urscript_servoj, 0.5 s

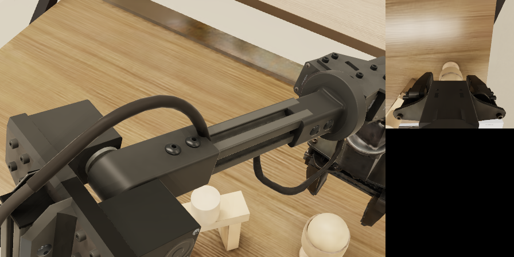R joints -20 18 1 1 72 -17, 333 -131 93, 0 0 -100, -8 -100 0, 50. Camera 3 -154 576, 53 32 -79, 53 -85 0
servoj([-0.3566, 0.3083, 0.0099, 0.0199, 1.2542, -0.3006])
rq_move(6)

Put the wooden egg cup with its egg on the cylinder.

servoj([-0.3654, 0.3374, 0.0154, 0.0252, 1.2346, -0.3081])
rq_move(1)
